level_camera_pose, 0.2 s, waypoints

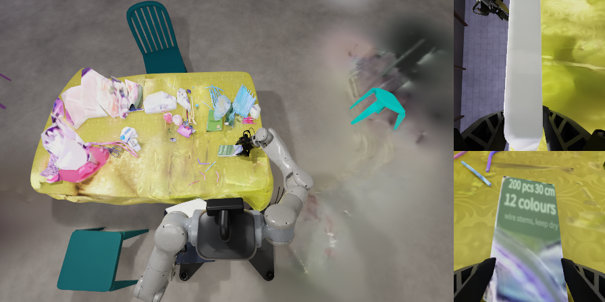R 47 1244 496, -64 77 -2, -3 0 100, 65. L -307 1311 46, 22 5 97, -1 100 -5, 26. Camera 1275, -2 93 37, 100 2 0
R512811374436577498497500600065 L423828262522505597499600495026

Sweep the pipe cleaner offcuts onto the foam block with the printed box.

R509807374436577498497500600024 L426832262523506597499600494000
